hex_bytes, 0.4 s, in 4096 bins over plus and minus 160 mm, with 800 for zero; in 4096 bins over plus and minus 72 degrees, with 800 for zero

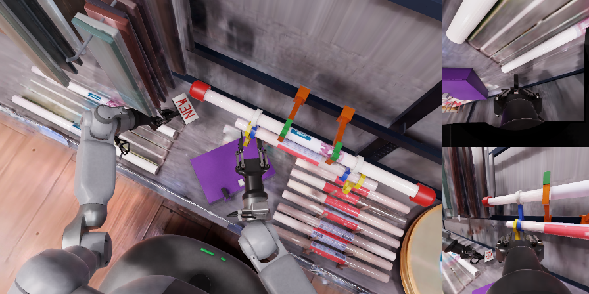R 79 995 347, -6 3 100, 100 0 6, 38. L -161 1213 493, 67 65 36, -48 0 88, 12. Camera 1291, 0 96 29, 100 0 0

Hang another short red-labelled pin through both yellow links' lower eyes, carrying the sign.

7AC88A4F978B7B288F98C800800800800800800FFF
